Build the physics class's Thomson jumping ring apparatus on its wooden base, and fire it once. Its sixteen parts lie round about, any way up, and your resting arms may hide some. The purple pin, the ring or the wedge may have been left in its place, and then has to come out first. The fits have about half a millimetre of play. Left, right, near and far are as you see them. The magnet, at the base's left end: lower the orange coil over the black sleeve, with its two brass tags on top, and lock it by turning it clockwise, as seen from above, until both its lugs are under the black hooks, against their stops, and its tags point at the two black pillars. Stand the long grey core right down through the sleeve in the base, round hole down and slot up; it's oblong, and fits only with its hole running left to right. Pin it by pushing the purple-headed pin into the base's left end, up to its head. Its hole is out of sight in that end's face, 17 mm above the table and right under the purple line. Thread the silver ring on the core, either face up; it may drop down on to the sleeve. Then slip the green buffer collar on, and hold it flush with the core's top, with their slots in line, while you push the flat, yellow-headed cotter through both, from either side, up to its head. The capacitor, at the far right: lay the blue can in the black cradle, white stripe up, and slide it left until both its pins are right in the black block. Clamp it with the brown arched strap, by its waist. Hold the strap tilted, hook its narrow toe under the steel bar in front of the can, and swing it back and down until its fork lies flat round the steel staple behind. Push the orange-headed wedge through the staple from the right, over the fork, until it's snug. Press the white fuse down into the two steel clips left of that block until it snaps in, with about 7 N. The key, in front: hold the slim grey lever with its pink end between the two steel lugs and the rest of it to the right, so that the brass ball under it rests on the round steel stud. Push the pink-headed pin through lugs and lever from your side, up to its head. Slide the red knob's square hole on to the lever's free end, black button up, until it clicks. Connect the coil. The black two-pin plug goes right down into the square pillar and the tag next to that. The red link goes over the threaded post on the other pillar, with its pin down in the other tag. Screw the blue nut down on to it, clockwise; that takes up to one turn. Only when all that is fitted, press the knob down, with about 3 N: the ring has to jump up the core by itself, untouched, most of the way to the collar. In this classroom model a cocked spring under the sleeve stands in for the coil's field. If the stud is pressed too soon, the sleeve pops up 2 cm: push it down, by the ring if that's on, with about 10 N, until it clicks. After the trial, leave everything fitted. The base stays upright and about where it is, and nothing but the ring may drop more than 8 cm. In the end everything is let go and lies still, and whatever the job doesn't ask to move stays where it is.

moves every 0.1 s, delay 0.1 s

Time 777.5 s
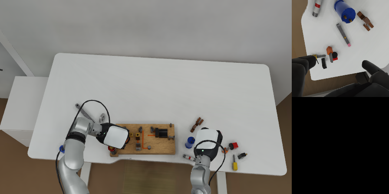C563 R558755328542586528491473596084e553737247 L461772338512596526590500456015e433707298

L496509495498500503491
L497510495498500502491
L495510495497499502491
L496511495498500502491
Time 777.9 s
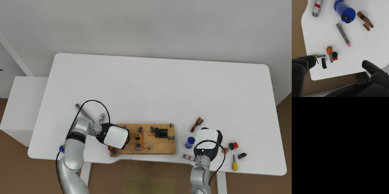C563 R558755328542586528491473596084e553737247 L461772338513596526590500456015e434707298

L500500500500500500491
L500500500
L500502499
hold
L500500499
L500499499
L501497499503502496491
L502495500507503492491
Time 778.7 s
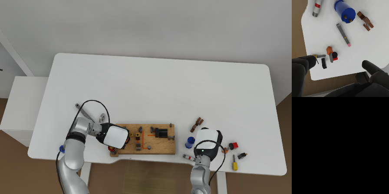C563 R558755328542586528491473596084e553737247 L461772338514595526589499455015e433707298

L502499500506502493491
L502502500502501497491
L500505500
L499505500
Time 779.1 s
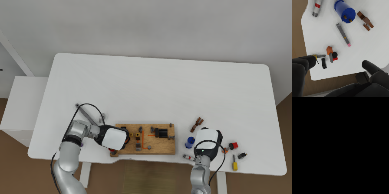C563 R558755328542586528491473596084e553737247 L461774338519593530588497453015e430708297

L500505500
L500506500
L500506500
L499507500
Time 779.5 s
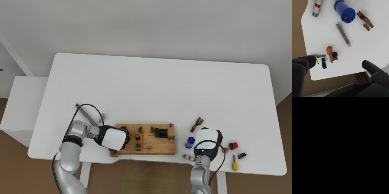C563 R558755328542586528491473596084e553737247 L461774338521593530588495454015e430709297

L498508499
L498508499
L500500500500500500491
L500500500
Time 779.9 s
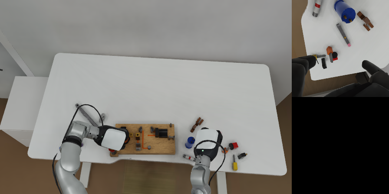C563 R558755328542586528491473596084e553737247 L461775338521593530588495453015e430710297

hold
hold
L499502499
L498504497499500501491
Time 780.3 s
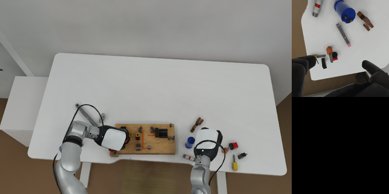C563 R558755328542586528491473596084e553737247 L461775338521593530588495453015e430710297

L497506496
L496508495498500503491
L496508495498500503491
L495508495497499503491
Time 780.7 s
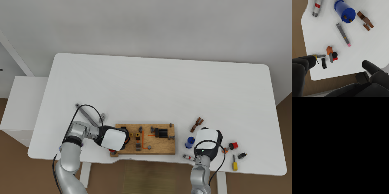C563 R558755328542586528491473596084e553737247 L461775338522593531588495453015e430710297

L496509495497500503491
L496509495498499503491
L494510495498499503491
L497510495498500502491
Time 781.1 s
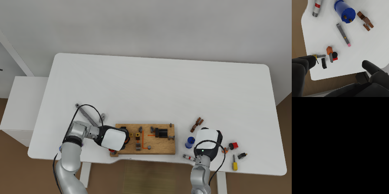C563 R558755328542586528491473596084e553737247 L461775338522593531588495453015e431710297

L495511496497499503491
L496508497498499502491
L500500500500500500491
L500500500
